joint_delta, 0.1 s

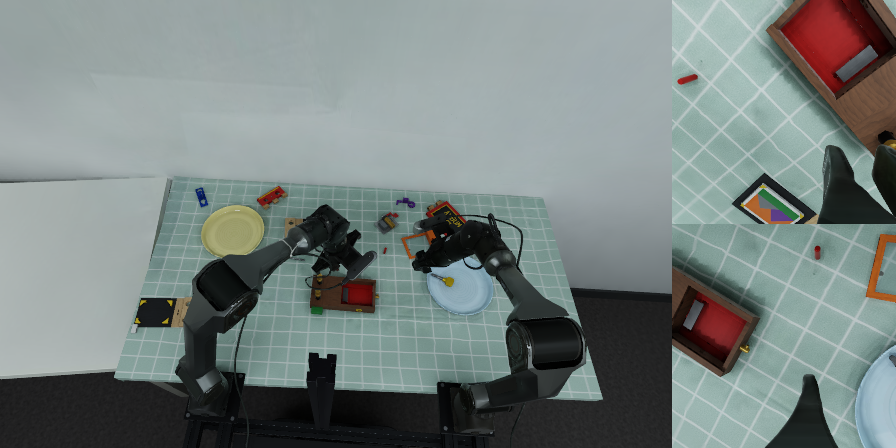R joints 8 88 -59 19 52 -33, 312 -193 142, 19 28 -94, 48 -86 -16, 50. L joints -41 109 -86 -1 62 92, 303 22 122, 9 -12 -99, -69 70 -15, 24. Camera -141 30 1025, 53 1 -85, 6 -100 3

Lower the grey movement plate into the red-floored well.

R485484482466512385496 L510549432485482394505
